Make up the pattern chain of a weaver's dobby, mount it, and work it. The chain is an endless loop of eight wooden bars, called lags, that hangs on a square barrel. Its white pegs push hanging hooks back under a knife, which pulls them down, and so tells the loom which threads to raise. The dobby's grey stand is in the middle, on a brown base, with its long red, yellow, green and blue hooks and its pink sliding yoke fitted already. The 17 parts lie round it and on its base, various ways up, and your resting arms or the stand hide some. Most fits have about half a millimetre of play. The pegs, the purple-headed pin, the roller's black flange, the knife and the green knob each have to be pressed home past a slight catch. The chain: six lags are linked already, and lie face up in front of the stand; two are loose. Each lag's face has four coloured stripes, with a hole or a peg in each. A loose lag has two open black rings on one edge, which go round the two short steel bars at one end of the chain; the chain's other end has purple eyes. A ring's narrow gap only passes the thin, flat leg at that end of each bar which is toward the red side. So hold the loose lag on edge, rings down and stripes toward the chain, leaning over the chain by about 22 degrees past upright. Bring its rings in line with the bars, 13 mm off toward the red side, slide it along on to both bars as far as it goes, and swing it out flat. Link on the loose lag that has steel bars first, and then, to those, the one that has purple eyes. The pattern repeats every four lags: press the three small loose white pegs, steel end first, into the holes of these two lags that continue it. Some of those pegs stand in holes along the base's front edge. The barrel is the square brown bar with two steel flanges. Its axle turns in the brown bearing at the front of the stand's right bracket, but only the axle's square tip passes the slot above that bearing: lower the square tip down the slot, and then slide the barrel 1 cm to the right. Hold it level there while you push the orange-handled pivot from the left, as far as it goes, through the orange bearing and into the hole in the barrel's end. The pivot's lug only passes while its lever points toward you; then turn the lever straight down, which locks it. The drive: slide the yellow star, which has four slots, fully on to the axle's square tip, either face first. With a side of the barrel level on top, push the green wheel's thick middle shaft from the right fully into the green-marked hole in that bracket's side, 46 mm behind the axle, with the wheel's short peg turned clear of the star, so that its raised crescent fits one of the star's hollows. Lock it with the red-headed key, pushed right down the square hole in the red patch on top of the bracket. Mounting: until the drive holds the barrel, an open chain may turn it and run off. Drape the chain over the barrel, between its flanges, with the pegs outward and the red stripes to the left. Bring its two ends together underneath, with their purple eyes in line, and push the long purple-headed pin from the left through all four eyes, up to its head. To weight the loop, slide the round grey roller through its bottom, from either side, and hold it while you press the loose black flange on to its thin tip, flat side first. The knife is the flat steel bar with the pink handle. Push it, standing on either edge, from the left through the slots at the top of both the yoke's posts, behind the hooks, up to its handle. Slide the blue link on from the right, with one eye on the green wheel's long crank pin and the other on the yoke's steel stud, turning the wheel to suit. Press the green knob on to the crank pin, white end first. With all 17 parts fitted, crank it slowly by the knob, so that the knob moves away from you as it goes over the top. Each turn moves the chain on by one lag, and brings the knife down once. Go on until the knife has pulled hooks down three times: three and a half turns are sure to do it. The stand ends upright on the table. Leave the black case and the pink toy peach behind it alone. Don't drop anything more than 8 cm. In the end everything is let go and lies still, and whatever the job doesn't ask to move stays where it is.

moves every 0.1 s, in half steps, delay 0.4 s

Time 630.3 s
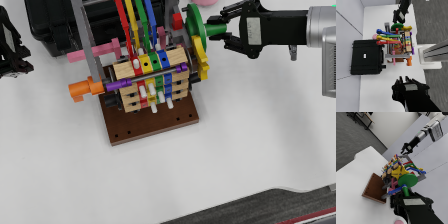C570 R516650344409536520483423562020e610596283 L452634321515599507529502404018e434570267

hold
hold
hold
hold
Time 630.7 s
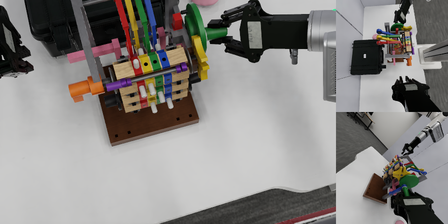C570 R517650343409536519483423562020e611597282 L452634321515599507529502404018e434570267

R500500500500498500517
R500500500500498500517
R499498502500500500513
R499498504
hold
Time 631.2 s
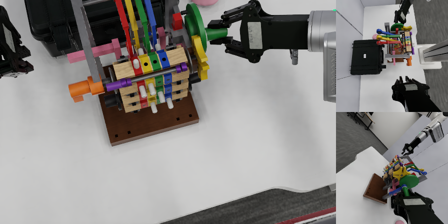C570 R517650342409536519482423562021e611597282 L452634321515599507529502404018e434570267

hold
hold
hold
hold
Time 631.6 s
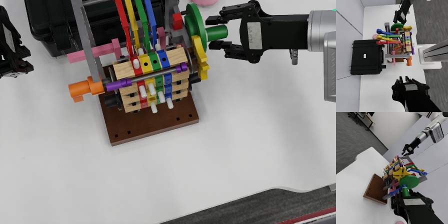C570 R517650342409536518482424562035e611597283 L452634321515599507529502404018e434570267

R511494499
R521490498
R526492495
R524494494
R522492496
R521492498
R518494497
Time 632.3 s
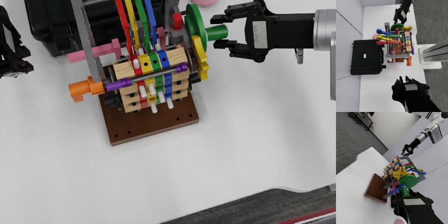C570 R519649342409536519482423562035e612596282 L452634321515599507529502404018e434570267

R516496496
R516494496
R514494496
R509496496
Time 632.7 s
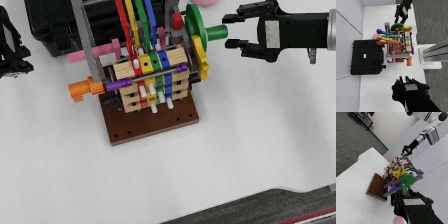C570 R523648341409536519482423562035e615595281 L452634321515599507529502404018e434570267

R509498498
R511496499
R511496497
R509498496
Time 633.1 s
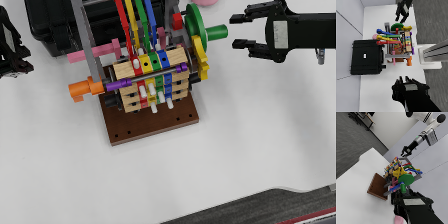C570 R525647341409537519482423562035e617594280 L452634321515599507529502404018e434570267

R507498498
R509498498
R509498498
R509498498
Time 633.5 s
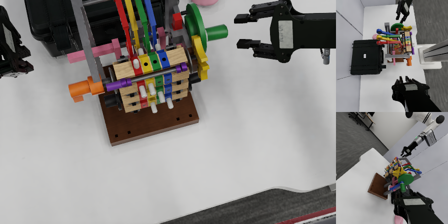C570 R527646341409537519482423562035e618594279 L452634321515599507529502404018e434570267

R507496498
R507496498
R507498498
R507498498
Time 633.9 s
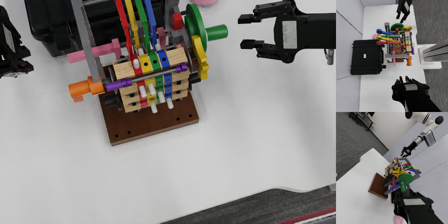C570 R528646340409537519482424562035e619593279 L452634321515599507529502404018e434570267

R507498498
R507498498
R507498498
R505498497
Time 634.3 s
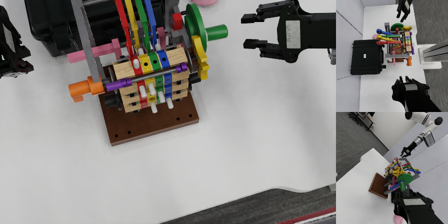C570 R529645340409537519482423562035e620593278 L452634321515599507529502404018e434570267

hold
hold
hold
hold
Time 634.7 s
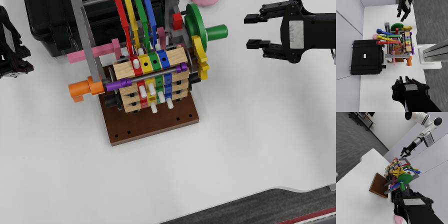C570 R530645340409537519482423562035e620593278 L452634321515599507529502404018e434570267

hold
hold
hold
hold
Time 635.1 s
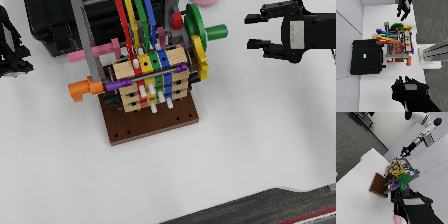C570 R530645340409537519482423562035e620593278 L452634321515599507529502404018e434570267

hold
hold
hold
hold
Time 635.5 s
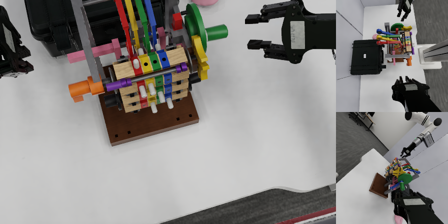C570 R530645340409537519482424562035e620593278 L452634321515599507529502404018e434570267

hold
hold
hold
hold
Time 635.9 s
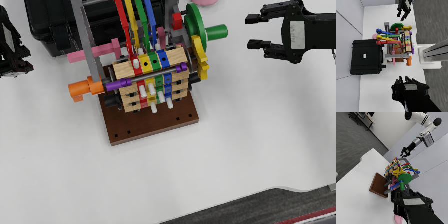C570 R530645340409537519482424562035e620593278 L452634321515599507529502404018e434570267

done
